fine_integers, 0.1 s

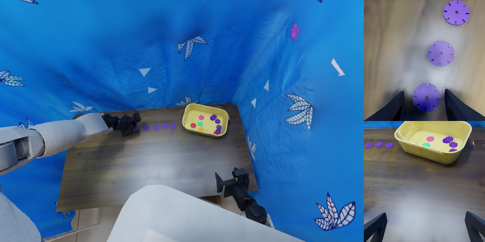R 297 -71 162, 64 51 -57, 56 -82 -11, 88. L 389 445 16, 37 -35 -86, -73 -68 -3, 46. Base. Head 20 66. Camera 137 78 968, 37 13 -92, 35 -94 0
29750,-7140,16154,-24110,-6742,-11976,8821,38914,44543,1583,26252,-11599,7347,4584,0,0,0,3527,11592

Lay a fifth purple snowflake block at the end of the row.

29749,-7140,16152,-24113,-6744,-11954,8996,38947,44555,1604,26204,-11678,7334,4648,0,0,0,3527,11598
